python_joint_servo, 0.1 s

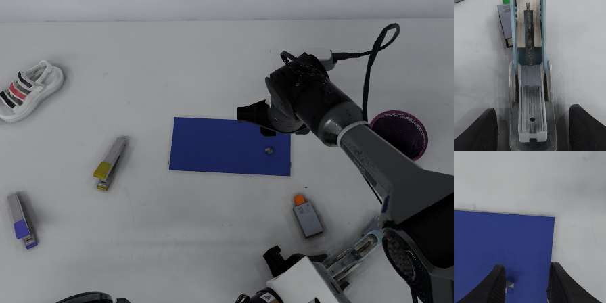R joints 29 126 -101 -8 57 31, 441 -82 58, 26 0 -97, 0 -100 0, 25. L joints -70 120 -50 -18 -38 6, 212 -144 14, 48 -72 -49, -83 -56 0, 43. Camera 1 8 868, 44 0 -90, -1 -100 0
right.servo_j([0.509, 2.198, -1.769, -0.136, 0.990, 0.549])
right.gripper.move(0.025)
left.servo_j([-1.225, 2.096, -0.879, -0.319, -0.657, 0.101])
left.gripper.move(0.043)

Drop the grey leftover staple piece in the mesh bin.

right.servo_j([0.567, 2.160, -1.682, -0.155, 0.947, 0.619])
left.gripper.move(0.044)
